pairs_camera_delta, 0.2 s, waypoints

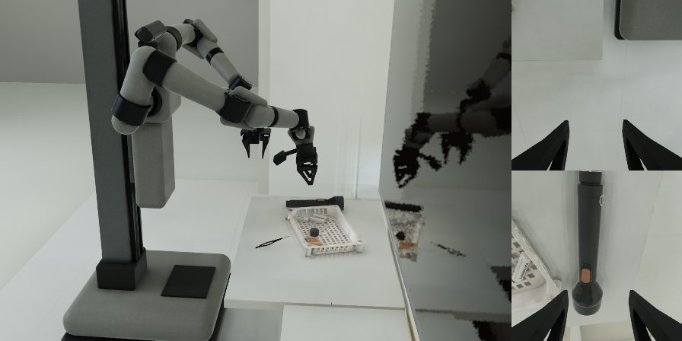R 183 26 2023, 19 88 43, 9 -45 89, 50. L 1 -55 2123, -1 94 34, -99 -4 9, 45. Camera 828, 0 -94 -34

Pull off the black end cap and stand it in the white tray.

done
